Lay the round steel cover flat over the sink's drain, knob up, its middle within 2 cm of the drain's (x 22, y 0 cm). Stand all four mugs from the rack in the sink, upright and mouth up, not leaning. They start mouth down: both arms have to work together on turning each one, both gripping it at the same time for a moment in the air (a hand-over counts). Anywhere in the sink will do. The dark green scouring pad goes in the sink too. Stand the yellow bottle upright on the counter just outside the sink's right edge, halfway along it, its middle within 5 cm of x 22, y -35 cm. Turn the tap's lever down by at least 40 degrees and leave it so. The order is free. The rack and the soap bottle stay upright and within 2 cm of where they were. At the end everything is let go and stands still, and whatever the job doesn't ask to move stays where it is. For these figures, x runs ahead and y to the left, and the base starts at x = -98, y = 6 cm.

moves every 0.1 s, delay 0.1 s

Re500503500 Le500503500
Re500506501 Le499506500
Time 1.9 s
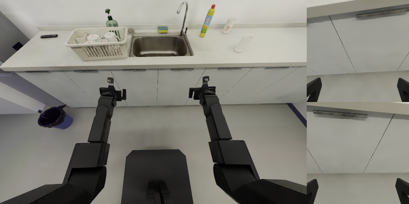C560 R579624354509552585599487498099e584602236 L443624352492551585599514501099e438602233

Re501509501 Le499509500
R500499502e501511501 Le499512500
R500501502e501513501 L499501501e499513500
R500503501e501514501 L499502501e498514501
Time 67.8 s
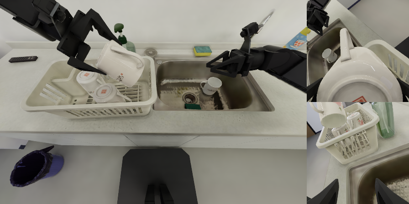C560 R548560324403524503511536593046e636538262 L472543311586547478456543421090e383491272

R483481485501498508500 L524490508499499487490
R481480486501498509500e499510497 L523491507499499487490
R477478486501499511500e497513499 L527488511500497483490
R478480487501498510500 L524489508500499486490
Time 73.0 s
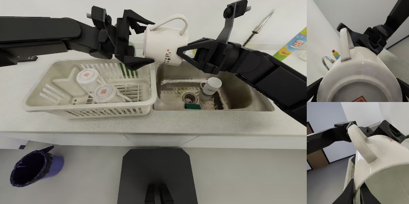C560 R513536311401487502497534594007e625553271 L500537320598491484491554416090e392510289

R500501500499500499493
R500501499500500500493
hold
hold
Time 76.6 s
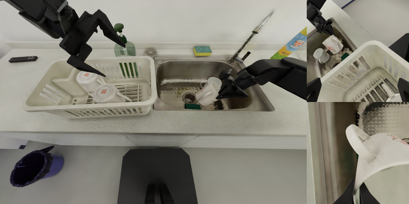C560 R577602316453588489511518598006e636538262 L471544310580553471449533420100e385492276

R523523509501500488494 L487511496500501511500e500499499
R521522508501500490494 L488512495499502510500e501499500
R522523509501502489494 L490511496499502509500
R524524510502504489494 L489513496499502511500
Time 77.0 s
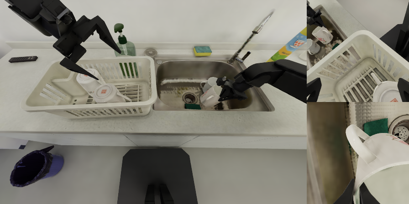C560 R586611318471595490512514598006e634540264 L466547309572563470444526421100e385490275

R522522511502504490494 L491511496500502510500
R522520512503506491494 L490514495500503511500
R523522514504507490494 L487516494499503512500
R523521513504507490494 L489516493499503511500
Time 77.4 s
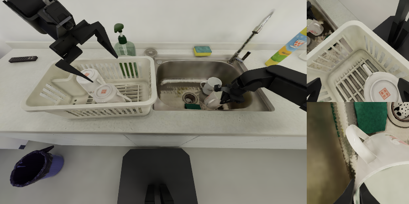C560 R595621320488599494517508598006e633543265 L462550308563571469440519422100e387488275

R518520512503506492494 L488519493499503511500
R513518510503505495494 L487521492499503511500e507494505
R510516509503505497494e495514500 L489520491499503510500e507495505
R508510507502504498494e496512499 L492515491499504508500
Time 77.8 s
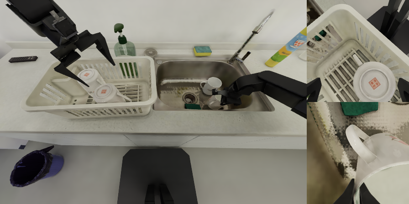C560 R602630323499600498522502597006e632547265 L458556307553578468437511423100e388486276

R504508507501504500494 L494514492499504506500
R503506507501503501494 L495516492499503506500
R502505507502502501494 L495517490498503506500
R503504505 L496515490497503506500
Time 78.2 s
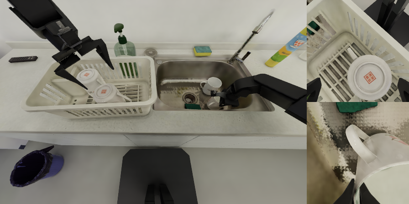C560 R603634323500600498524502597006e630550265 L455559307547582468435508424100e389485277

R503504505 L497514491497503505500
R502504506 L496515491497503505500
R502505506 L495515491497502505500
R502506504 L495515491497502505500
